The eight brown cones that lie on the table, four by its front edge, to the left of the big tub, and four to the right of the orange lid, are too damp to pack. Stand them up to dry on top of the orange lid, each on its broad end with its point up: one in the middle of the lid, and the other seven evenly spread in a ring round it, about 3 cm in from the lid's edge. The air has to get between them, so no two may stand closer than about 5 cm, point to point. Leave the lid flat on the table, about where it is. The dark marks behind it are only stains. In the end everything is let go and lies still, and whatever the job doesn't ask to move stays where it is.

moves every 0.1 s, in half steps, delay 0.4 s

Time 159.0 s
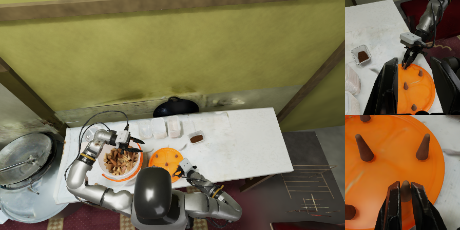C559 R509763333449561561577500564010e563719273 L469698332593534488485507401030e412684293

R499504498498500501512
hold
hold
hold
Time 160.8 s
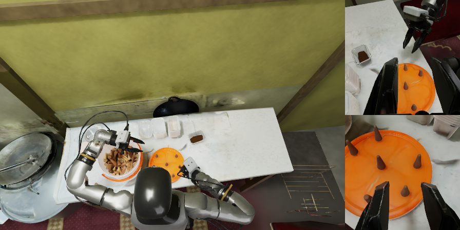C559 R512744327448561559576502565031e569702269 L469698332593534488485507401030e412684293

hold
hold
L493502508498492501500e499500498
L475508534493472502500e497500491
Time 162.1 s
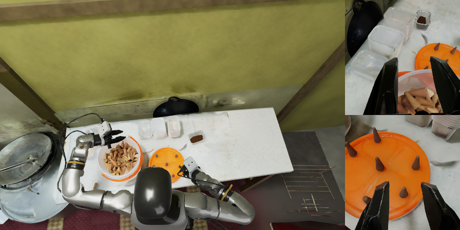C559 R513744328448561560577501564031e569702269 L438708352574545550560490421030e410684284

L297540311451384517500e509484457
L351514320460404515500e511486464
L402504346470426510500e509488471
L444502392477454506500e506492481
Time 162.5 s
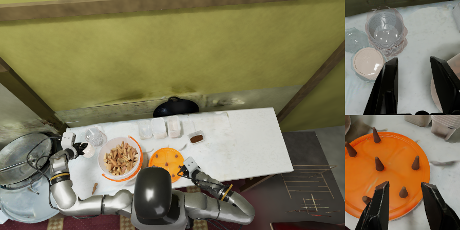C559 R513744328448561560577501564031e569702269 L387721340506571570599490502030e409682274

L473502442489476503500e503496490
L487500475493490502500
L492500485498494501500
L493500488
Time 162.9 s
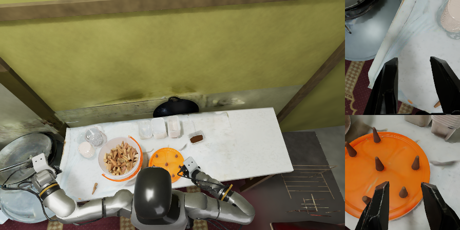C559 R513744328448561560577501564031e569702269 L362724312468584544584504554030e411680268

L497500491
L495500488
L497500491
L498502493
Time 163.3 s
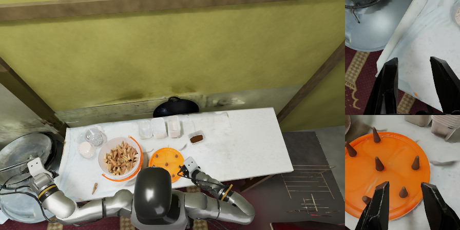C559 R513744328448561560577501564031e569702269 L361724308465585540580506559030e411680267

L499502496
hold
hold
hold
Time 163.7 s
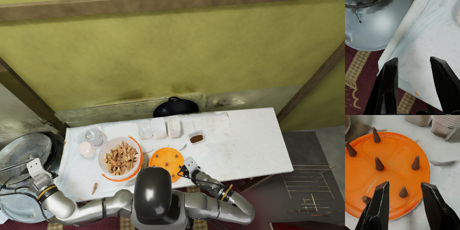C559 R513744328448561560577501564031e569702269 L360724307464585539580506560030e411680267

L512520510490510499500e497502510
L548574529467532492500e490512533
L600638542441562482500e484526560
L644682528422586475500e485538579
L664684490417594471500e491546581
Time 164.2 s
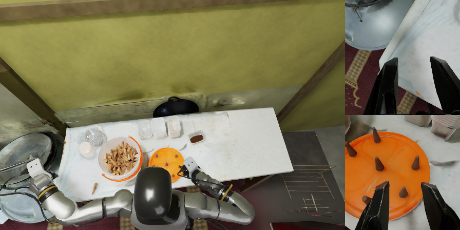C559 R513744328448561560577501564031e569702269 L360725307464585538580507560030e411680268

L652652459427584472500e497546568
L607596457450558479500e501534546
L549542475476530489500e502516521
L512510493492510498500
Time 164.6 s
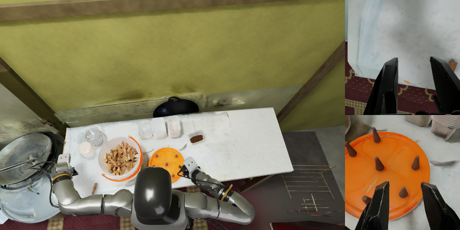C559 R513744328448561560577501564031e569702269 L379749313486598515597511520030e409685277

hold
L503498505
L503498505
L503498505
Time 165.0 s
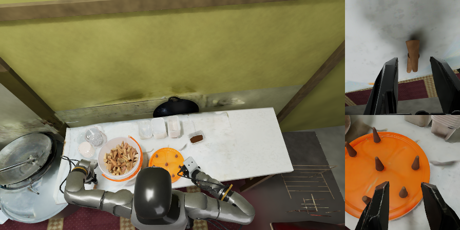C559 R513744328448561560577501564031e569702269 L396766306499599488599499486030e409690285

hold
hold
hold
L501510502500490500507
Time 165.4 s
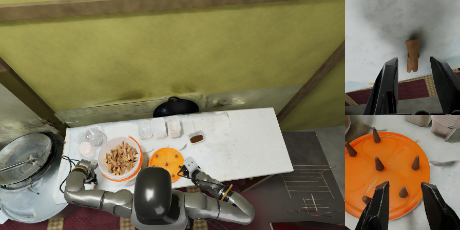C559 R513744328448561560577501564031e569702269 L396766307499599488599499485030e409690286

L501522502500478500507
L500528500501478498500
L499528498502488501500
L496526499
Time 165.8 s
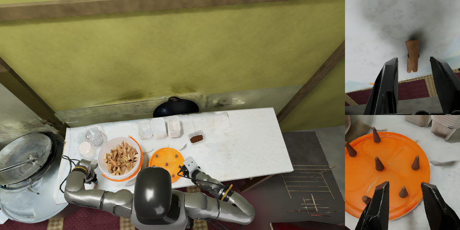C559 R513744328448561560577501564031e569702269 L396766307499599488599499485030e409690286

L497526497
L497520497
L497516497
L497512497500498500495
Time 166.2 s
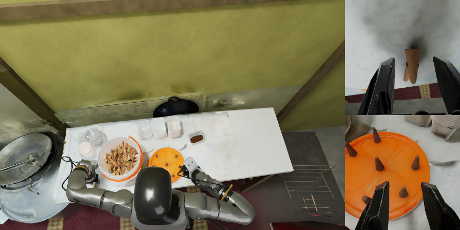C559 R513744328448561560577501564031e569702269 L397770307500599488600500493036e409693288

L497510497500498500495
L497504495500496500495
L497502495500496500495
L497502495500498500495
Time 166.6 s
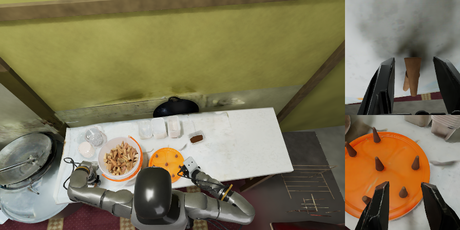C559 R513744328448561560577501564031e569702269 L397774307499599488600500493036e409695289

L495502494500498500495
L495500496500498500495
L495500496499498502495
L495500496499498502495
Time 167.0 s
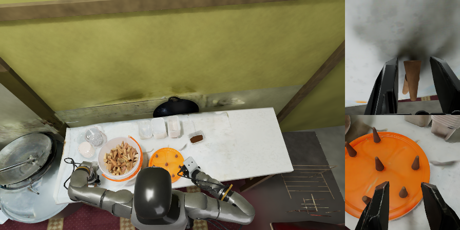C559 R513744328448561560577501564031e569702269 L397775307500599489600499494029e409695289

L495500496498500501495
L497500497498500501495
L497500497498500501495
L504500501501500498495
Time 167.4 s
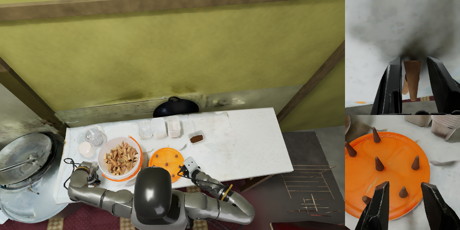C559 R513744328448561560577501564031e569702269 L397775307501599489600499495023e409695289

L504500501501502498495
L504500501501502498495
L502500501500500500495
L502500501500500500495
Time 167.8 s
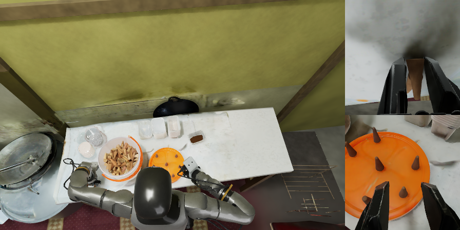C559 R513744328448561560577501564031e569702269 L396775306500599488600500495017e409695289

L502470501501500498508
L502440501
L501412502506500500500
L502402501511502499500
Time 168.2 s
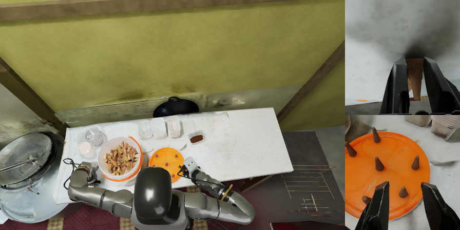C559 R513744328448561560577501564031e569702269 L396775306500599488600500495015e409695289

L504398501515502500500
L507398504515504498500
L507396506517504499500
L503394505516504501500
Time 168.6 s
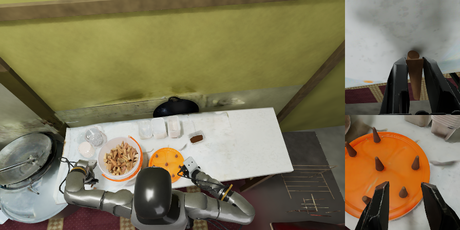C559 R513744328448561560577501564031e569702269 L396763306500600491600500496015e409689284

L500392506518502503500
L499390510518502503500
L497386512520502502500
L497384512520502504500
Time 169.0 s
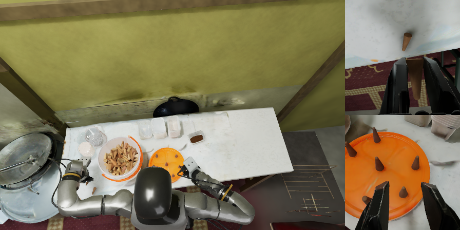C559 R513744328448561560577501564031e569702269 L397745306502600500600498496015e409683274

L496420513517502505500
L497456516513502504500
L499482512508500502500
L496490505
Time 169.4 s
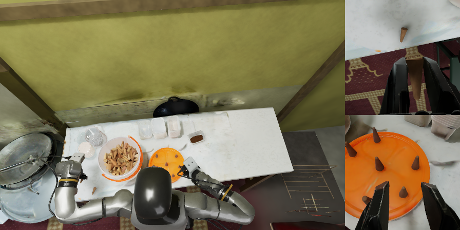C559 R513744328448561560577501564031e569702269 L397728305503600508600497496015e411679268

L496492505
L497494503
L497496503
hold
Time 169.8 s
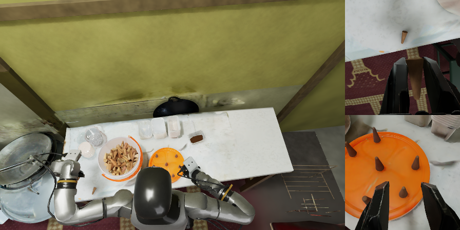C559 R513744328448561560577501564031e569702269 L397721307502599513600499495015e412677267

hold
L499500502502502501500e500500500
L496500507501508504500e499502502
L494504515499518510500e496506505
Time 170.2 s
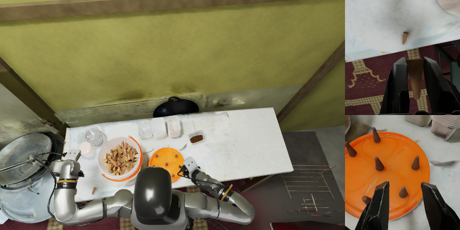C559 R513744328448561560577501564031e569702269 L397720307501599514600499495015e412677267

L487508523499528516500e495508511
L486510533498538522500e492512514
L485510544498548529500e492514521
L486506554498556535500e491516524
L489502566498566541500e492516527
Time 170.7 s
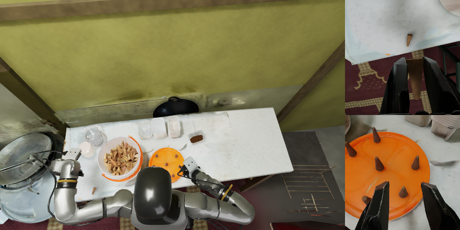C559 R513744328448561560577501564031e569702269 L395720309498599515599503489015e412678268

L498500577499574546500e493516531
L509494588500582550500e494514536
L523486599501588554500e495514538
L540478606503594561500e498512543
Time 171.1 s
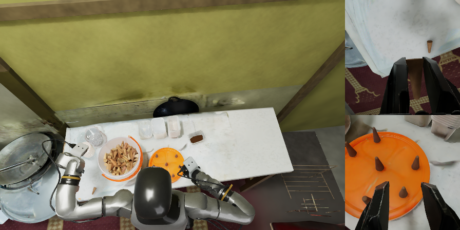C559 R513744328448561560577501564031e569702269 L393721318486598517590519461015e410680271

L559470609506600564500e500510544
L582464610507606569500e503506547
L601460603506608573500e508502550
L619462592506608577500e512498551
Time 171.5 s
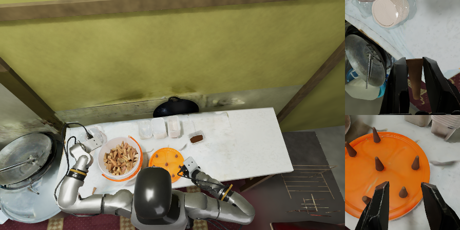C559 R513744328448561560577501564031e569702269 L395720334470591529552541425015e409683278

L632466577505608581500e514496550
L643470561506606585500e519492549
L648470544509604590500e521488548
L649476525512600593500e524486545
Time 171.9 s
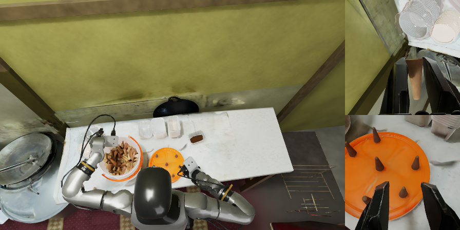C559 R513744328448561560577501564031e569702269 L410713354462574555478551417015e410684287

L641482509514594594500e527484541
L632488497516590594500e528480540
L620492488518582595500e531478536
L606496481520574596500e534476533
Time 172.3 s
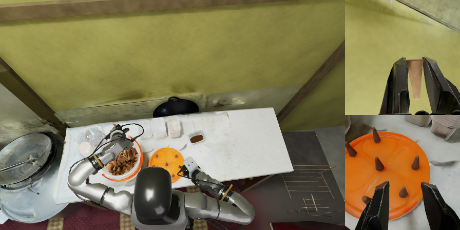C559 R513744328448561560577501564031e569702269 L435707365474554580414525455015e413682296

L592498477523566592500e533474529
L576498477526558587500e532474524
L563498477528552581500e532476520
L552496478528544575500e529476515
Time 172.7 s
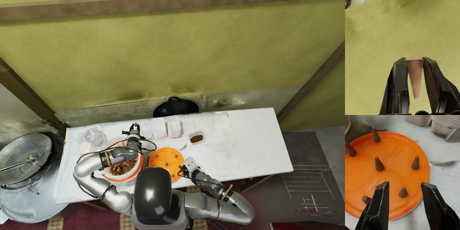C559 R513744328448561560577501564031e569702269 L459705365496537593404473507015e418679303

L543494481528538569500e530478513
L536494484526532560500e526480512
L527492487525526551500e522482509
L522492488521520542500e519484506
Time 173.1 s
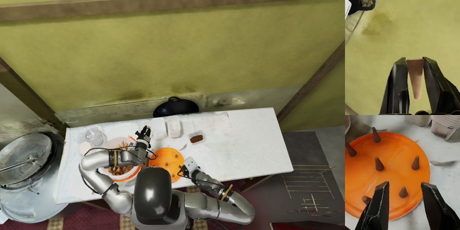C559 R513744328448561560577501564031e569702269 L472704361514525596436428528015e424675307

L517494491516516530500e515488505
L512496493511510520500e512492503
L507496496507506511500e506494502
L506498495502504507500
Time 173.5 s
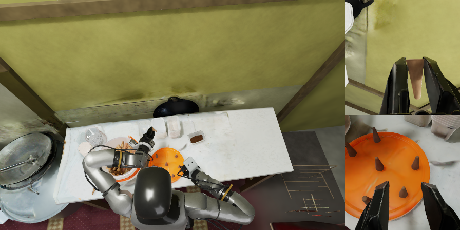C559 R513744328448561560577501564031e569702269 L478703358525517595469408524015e428672309

L503496497
L505498497
hold
hold
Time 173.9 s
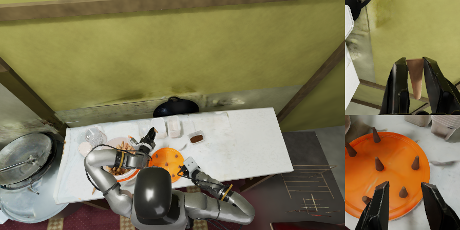C559 R513744328448561560577501564031e569702269 L479703358528515595480404521015e430671310

hold
hold
hold
R499496504e501500502
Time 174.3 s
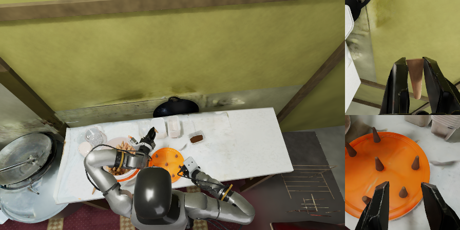C559 R513744328448561560577501564031e569702269 L480703357528515595481404521015e430671309

R496486520509498505500e500504506
R492470541517496511500e499512512
R489452564530494519500e497520518
R487434578539490524500e495526525
R488416584547484524500e492528533
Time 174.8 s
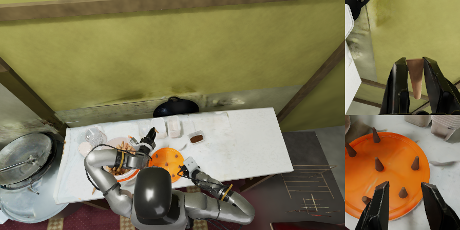C559 R513744328448560561577501564031e569703270 L480703357529515595482404521015e430671310

R484402583556478523500e492528541
R482390574561472520500e487528550
R479386558566466515500e484526556
R475388543571460508500e479522563
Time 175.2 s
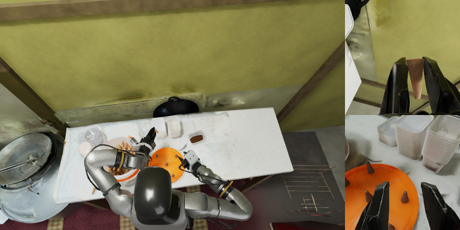C559 R510734340439541568573497568031e569706274 L480703357529515595482404521015e430671310

R472396525573456499500e475514570
R466412509572454488500e472508573
R464432496573454480500e468500572
R462452487571456473500e466492571
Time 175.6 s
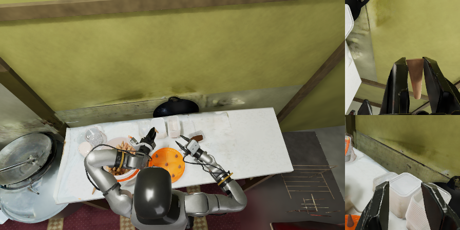C559 R506714352423507563560478577031e566711283 L480703357529515595482404521015e430671310

R463472483567458465500e465484569
R463488483562462460500e462478564
R469500487556466458500e462474560
R474510490552472459500e464470552
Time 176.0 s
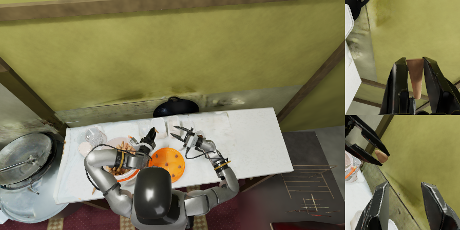C559 R499698354407490536535440572031e561712296 L480703357529515595482404521015e430671310

R480514496545476461500e469470543
R485514500537482465500e471472535
R489510501528486475500e477478527
R493504502517492484500e485486516
